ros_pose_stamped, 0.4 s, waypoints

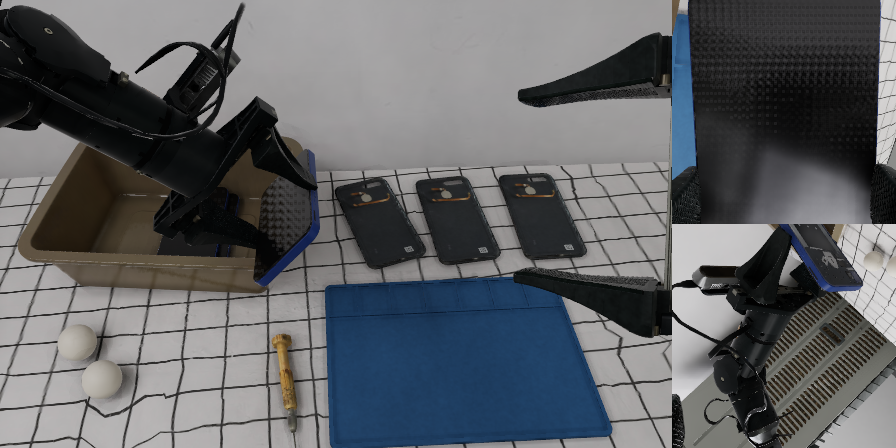R 252 -96 332, 43 82 -37, -68 3 -73, 94. L 380 78 197, 10 -68 -72, 23 -69 69, 69. Camera 17 20 554, 69 1 -72, -1 -100 -2
right_pose: {position: {x: 0.2515, y: -0.0957, z: 0.3322}, orientation: {x: -0.695, y: 0.449, z: 0.051, w: 0.560}}
right_gripper: {position: 0.0939}
left_pose: {position: {x: 0.3796, y: 0.0783, z: 0.1971}, orientation: {x: 0.920, y: 0.124, z: 0.004, w: 0.372}}
left_gripper: {position: 0.0694}

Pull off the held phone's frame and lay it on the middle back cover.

right_pose: {position: {x: 0.2483, y: -0.0929, z: 0.3321}, orientation: {x: -0.694, y: 0.449, z: 0.066, w: 0.559}}
right_gripper: {position: 0.0937}
left_pose: {position: {x: 0.3063, y: 0.0176, z: 0.2711}, orientation: {x: 0.765, y: 0.288, z: -0.147, w: 0.557}}
left_gripper: {position: 0.0287}
